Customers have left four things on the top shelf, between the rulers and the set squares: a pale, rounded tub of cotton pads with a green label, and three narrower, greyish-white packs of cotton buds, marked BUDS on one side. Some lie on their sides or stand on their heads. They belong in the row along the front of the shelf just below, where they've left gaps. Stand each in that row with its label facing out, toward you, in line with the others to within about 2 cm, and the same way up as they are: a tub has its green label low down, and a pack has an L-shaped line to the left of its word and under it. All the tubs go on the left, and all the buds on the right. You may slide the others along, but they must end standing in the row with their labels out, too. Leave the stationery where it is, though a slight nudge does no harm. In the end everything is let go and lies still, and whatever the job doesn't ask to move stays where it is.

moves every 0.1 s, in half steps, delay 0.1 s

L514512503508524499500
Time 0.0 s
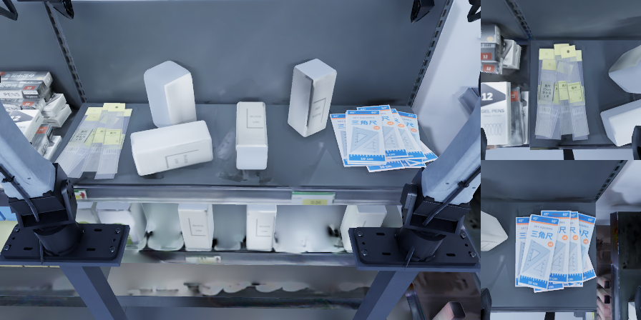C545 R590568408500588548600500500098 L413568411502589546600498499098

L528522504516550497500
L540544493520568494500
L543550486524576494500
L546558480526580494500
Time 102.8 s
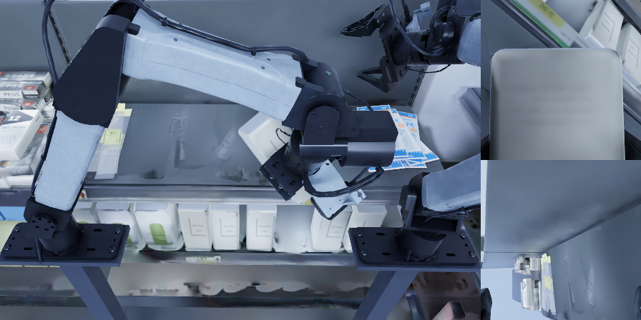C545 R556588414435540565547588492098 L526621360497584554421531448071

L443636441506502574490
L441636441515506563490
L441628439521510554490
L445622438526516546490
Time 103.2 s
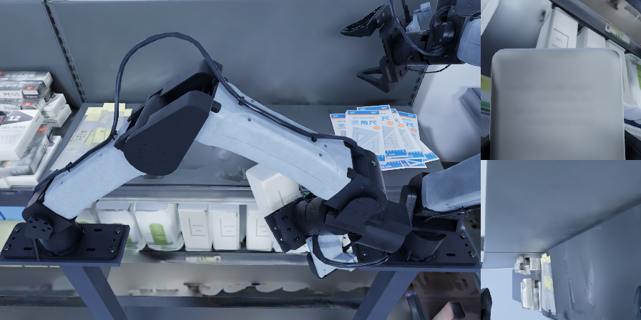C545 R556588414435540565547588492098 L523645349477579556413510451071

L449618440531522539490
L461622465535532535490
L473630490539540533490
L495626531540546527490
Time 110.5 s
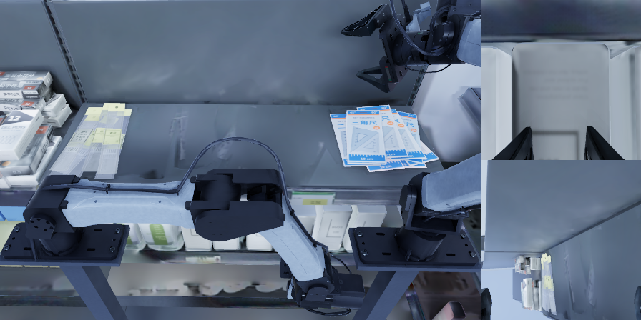C545 R556588414435540565547588492098 L537693374503545589400501503036

L491512511498498500500
L484514501496496502500
L480512482496496502500
L475510464496494504500
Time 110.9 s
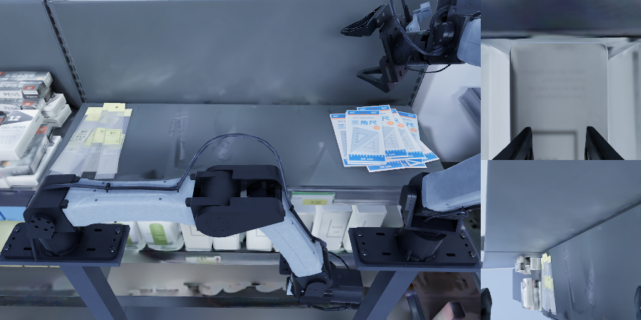C545 R556588414435540565547588492098 L536692375502545589400500502036

L475502442496494504540
L475498422496494504540
L482498409496498502540
L486502407496500502523
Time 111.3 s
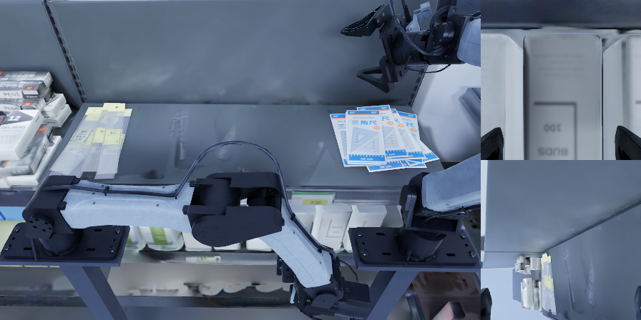C545 R556588414435540565547588492098 L539686364504544590400504503085

L475520440497498506513
L462538475497494510500
L448558502497492516500
L447564517496492518500
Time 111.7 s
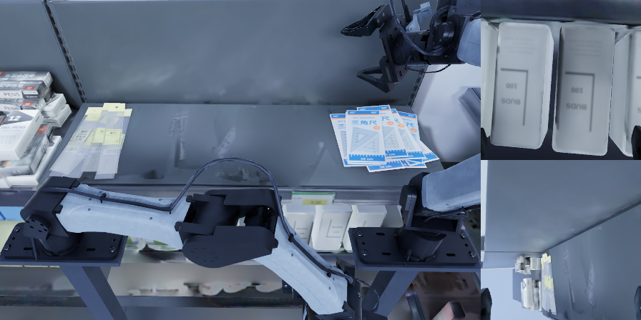C545 R556588414435540565547588492098 L542681354508544590400508506098

L453564514495492516500
L459560512495494514500
L463554509495496512500
L472538504497498508500
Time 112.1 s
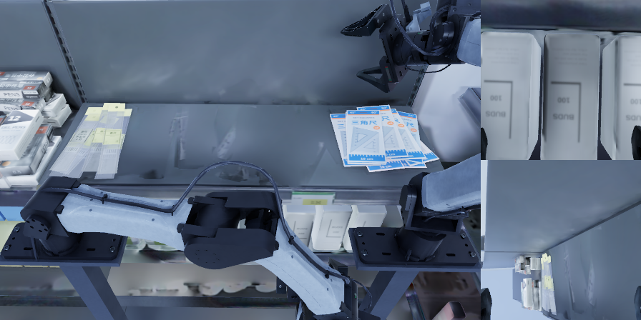C545 R556588414435540565547588492098 L538686356504545589400503503098

L488518501
L500506498
L502504500
L502502500
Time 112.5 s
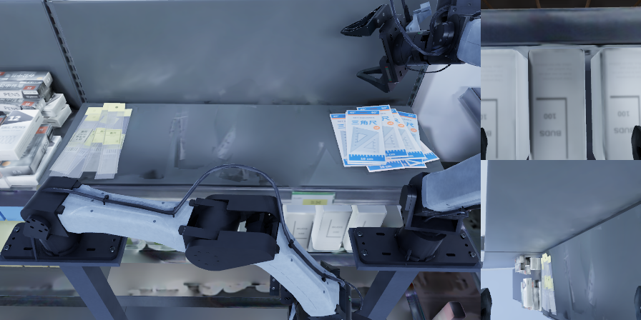C545 R556588414435540565547588492098 L536688356503546589400501502098

hold
hold
hold
hold
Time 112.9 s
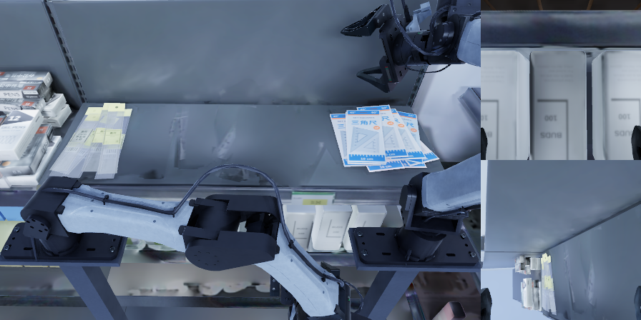C545 R556588414435540565547588492098 L536689356503546589400502502098

hold
hold
hold
hold
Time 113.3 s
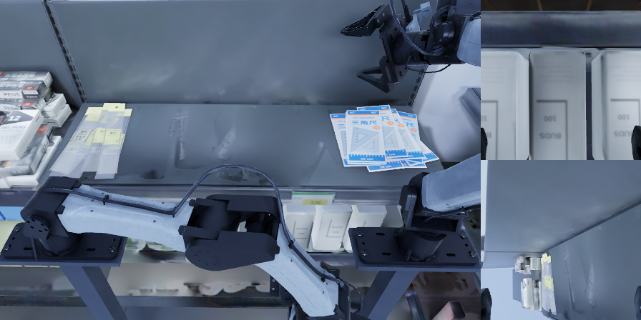C545 R556588414435540565547588492098 L536689356503546589400502502098

hold
hold
hold
hold
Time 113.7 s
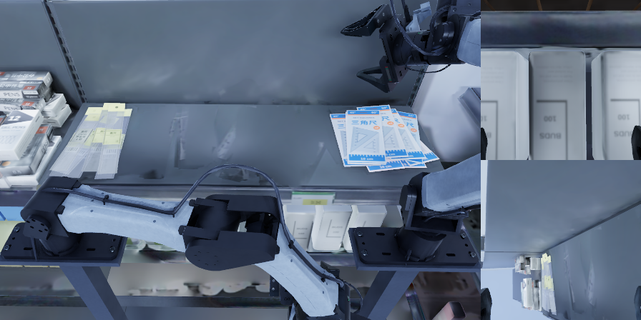C545 R556588414435540565547588492098 L536689356503546589400502502098

hold
hold
hold
hold
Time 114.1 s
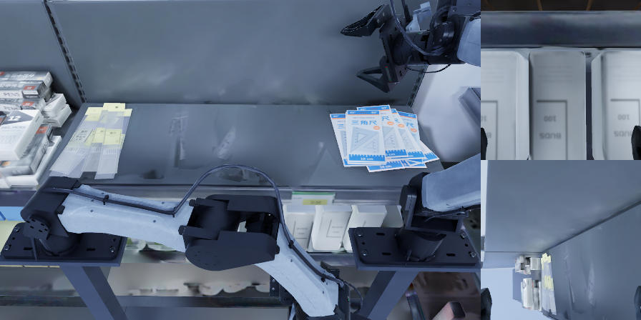C545 R556588414435540565547588492098 L536689356503546589400502502098

done
